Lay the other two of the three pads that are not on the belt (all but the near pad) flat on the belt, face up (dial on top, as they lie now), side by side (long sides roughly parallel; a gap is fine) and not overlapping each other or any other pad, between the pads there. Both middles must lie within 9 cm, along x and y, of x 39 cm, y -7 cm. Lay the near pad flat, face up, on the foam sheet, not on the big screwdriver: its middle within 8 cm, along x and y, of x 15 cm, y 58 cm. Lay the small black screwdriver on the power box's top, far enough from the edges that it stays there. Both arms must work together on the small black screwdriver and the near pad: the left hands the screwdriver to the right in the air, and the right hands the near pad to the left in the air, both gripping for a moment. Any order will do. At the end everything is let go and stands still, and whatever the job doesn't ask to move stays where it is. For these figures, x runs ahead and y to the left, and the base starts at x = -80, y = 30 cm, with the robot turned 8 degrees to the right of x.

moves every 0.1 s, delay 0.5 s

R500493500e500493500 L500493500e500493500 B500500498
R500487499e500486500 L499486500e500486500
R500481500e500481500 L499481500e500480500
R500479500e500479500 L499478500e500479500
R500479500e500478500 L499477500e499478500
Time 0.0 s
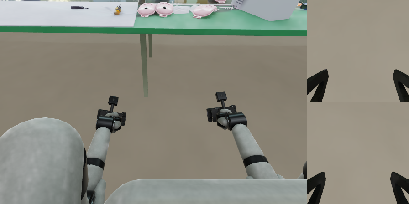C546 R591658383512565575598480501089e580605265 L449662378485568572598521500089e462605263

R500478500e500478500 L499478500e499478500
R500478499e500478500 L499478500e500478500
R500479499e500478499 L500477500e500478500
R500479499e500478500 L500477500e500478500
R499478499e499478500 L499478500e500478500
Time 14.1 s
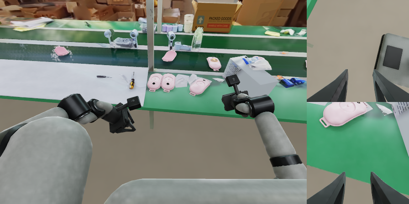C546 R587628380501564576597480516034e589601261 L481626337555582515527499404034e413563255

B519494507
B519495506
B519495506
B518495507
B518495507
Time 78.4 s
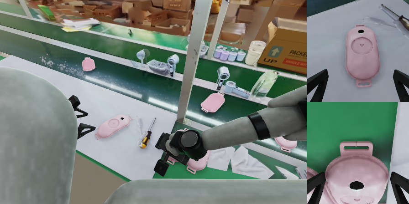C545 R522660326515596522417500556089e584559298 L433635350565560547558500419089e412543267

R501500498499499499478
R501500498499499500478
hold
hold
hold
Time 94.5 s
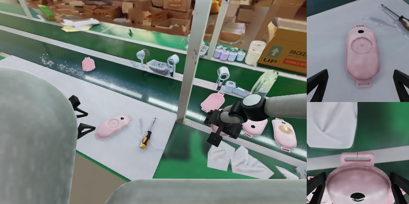C545 R574648347516597520421501561086e605540283 L433635350565560547558500419089e412543267

R514496521
R511497519501501501490
R513499523501500502490
R522496532502502501490
R514496521
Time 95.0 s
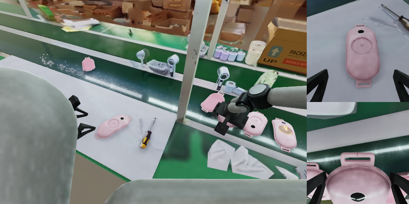C545 R585649359517597519424501565086e604542286 L433635350565560547558500419089e412543267

R512501519501501501490
R510506523500500502490
R516506526
R507502515501501501490
R495509507
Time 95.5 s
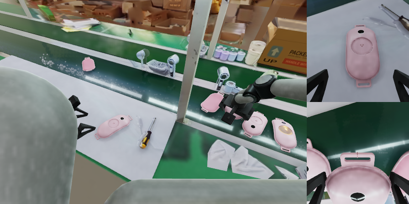C545 R597648369518596519427501568086e600546290 L433635350565560547558500419089e412543267

R492514505
R495516504
R497512502
R497507503
R495504504
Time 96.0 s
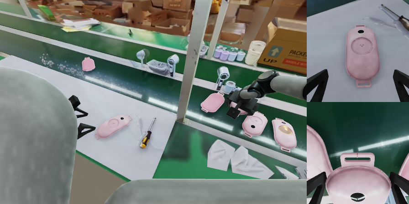C545 R604652378519596519428500570086e593553297 L433635350565560547558500419089e412543267

R496503504
R496504504
R496505503
R496503503
R496501503
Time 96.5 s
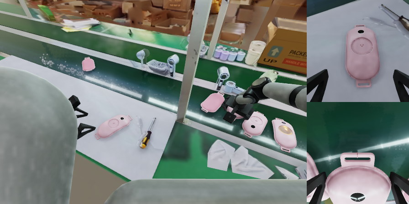C545 R604659377519597518428501570086e590558299 L433635350565560547558500419089e412543267

R497499503
R497497503501500501514
R497497503
R497496503
R497496503
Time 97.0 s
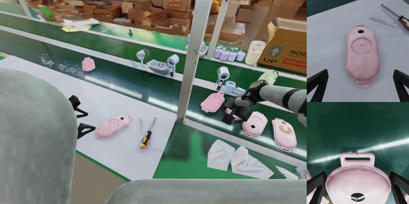C545 R604662378518597518428501569086e587561300 L433635350565560547558500419089e412543267

R498497503
R499497502
R498497502
R500498502
R498498502
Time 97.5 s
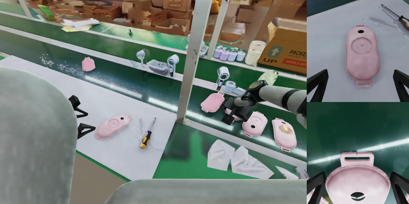C545 R604663378518597518428500570089e587561300 L433635350565560547558500419089e412543267

R500498501
hold
hold
hold
R499484499
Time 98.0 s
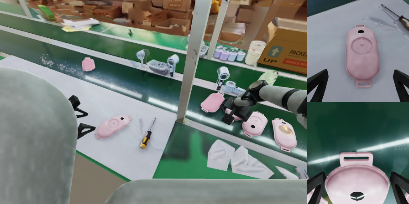C545 R604662378518597519428500570089e587560300 L433635350565560547558500419089e412543267

R498470497
R502452499
R509443497500501497500
R510440497
R508439499
R507462499
R506487498
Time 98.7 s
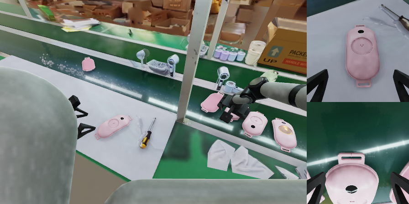C545 R599656377515597519427498568089e591555298 L433635350565560547558500419089e412543267

R503504494
R502505494
R502503495
R501502497
R501501498
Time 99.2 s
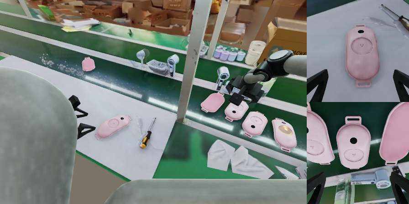C545 R601630379517596521428498569089e599539291 L433635350565560547558500419089e412543267

hold
hold
hold
hold
hold
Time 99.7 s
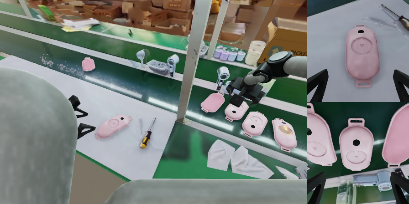C545 R601631377518597519428499569089e599539291 L433635350565560547558500419089e412543267

hold
hold
hold
hold
hold
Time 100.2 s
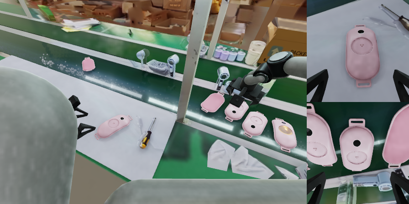C545 R601632377518597519428500569089e599539291 L433635350565560547558500419089e412543267

hold
hold
hold
hold
hold
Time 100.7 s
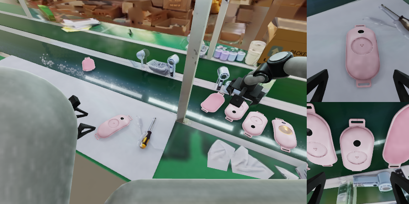C545 R601632377518597519428500569089e599539291 L433635350565560547558500419089e412543267

done
